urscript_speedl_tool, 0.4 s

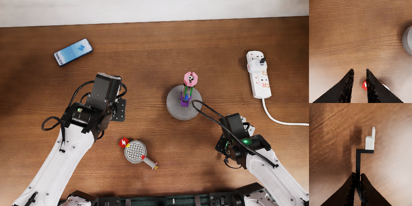R 253 870 159, 12 97 20, 86 0 -51, 7. L -138 733 269, 3 89 46, 100 1 -9, 22. Camera 906, -1 94 35, 100 1 0

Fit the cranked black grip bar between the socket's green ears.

speedl(in_tool([-0.031, -0.039, 0.000, 0.05, -0.04, -0.36]), a=5) # right
rq_move(255) # right
speedl(in_tool([-0.020, -0.111, -0.019, 0.01, -0.28, -0.01]), a=5) # left
rq_move(196) # left
